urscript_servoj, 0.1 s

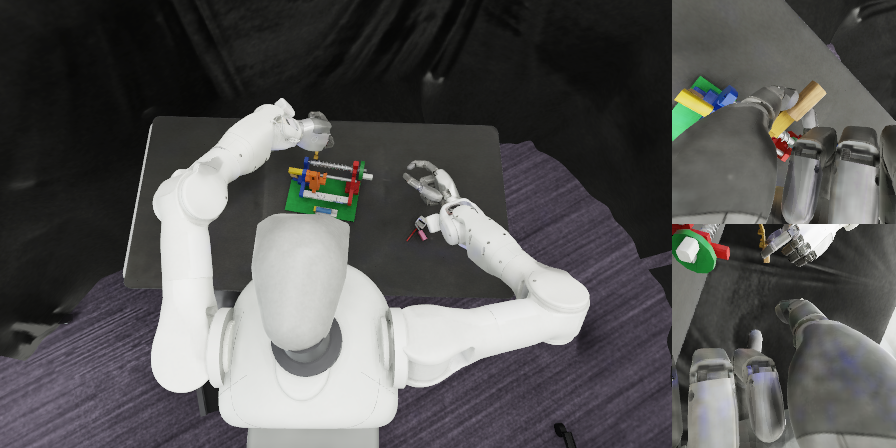R joints 70 -78 -10 99 -14 -11 21, 465 -270 191, 39 91 -13, -79 41 46, 31, tips -40 -79 197, -37 -116 196, -17 -77 100, 3 -78 93, 23 -84 83. L joints 111 -5 -53 55 -135 -39 15, 601 -22 171, 66 -15 -73, -20 -98 2, 13, tips -41 84 194, -40 105 194, -20 75 101, 1 77 96, 18 80 85. Camera -9 -42 1240, 30 -2 -95, -2 -100 1
servoj([1.2174, -1.3597, -0.1748, 1.7323, -0.2500, -0.1984, 0.3597]) # right
rq_move(173) # right
set_thumb([-0.040, -0.079, 0.197]) # right
set_index([-0.037, -0.116, 0.196]) # right
set_middle([-0.017, -0.077, 0.100]) # right
set_ring([0.003, -0.078, 0.093]) # right
set_little([0.023, -0.084, 0.083]) # right
servoj([1.9292, -0.0933, -0.9334, 0.9517, -2.3488, -0.6724, 0.2552]) # left
rq_move(221) # left
set_thumb([-0.041, 0.084, 0.194]) # left
set_index([-0.040, 0.105, 0.194]) # left
set_middle([-0.020, 0.075, 0.101]) # left
set_ring([0.001, 0.077, 0.096]) # left
set_little([0.018, 0.080, 0.085]) # left

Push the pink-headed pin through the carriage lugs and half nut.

servoj([1.2168, -1.3622, -0.1766, 1.7384, -0.2663, -0.2468, 0.3589]) # right
rq_move(169) # right
set_index([-0.036, -0.116, 0.196]) # right
servoj([1.9108, -0.0521, -0.9903, 0.8962, -2.3294, -0.6961, 0.2331]) # left
rq_move(255) # left
